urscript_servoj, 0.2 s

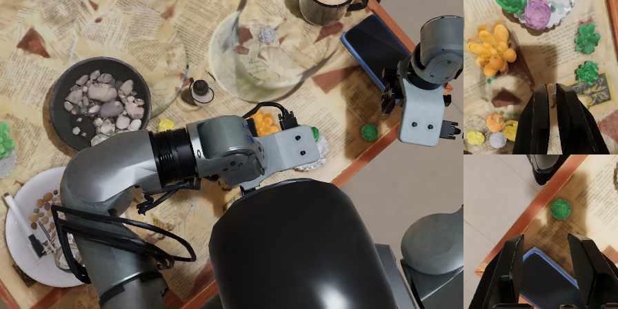R joints -65 -80 71 15 -9 -57 63, 195 -238 85, -22 13 -97, 47 88 1, 34. L joints -93 26 -82 -12 -93 73 15, 182 -21 69, 0 -19 -98, -100 2 0, 7. Camera 88 49 913, 15 -5 -99, -31 -95 0
servoj([-1.1352, -1.4006, 1.2463, 0.2604, -0.1590, -1.0031, 1.0924]) # right
rq_move(148) # right
servoj([-1.6253, 0.4517, -1.4332, -0.2096, -1.6310, 1.2806, 0.2699]) # left
rq_move(232) # left

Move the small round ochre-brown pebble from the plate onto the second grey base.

rq_move(145) # right
servoj([-1.6560, 0.3719, -1.4368, -0.1417, -1.6222, 1.2819, 0.2404]) # left
rq_move(255) # left
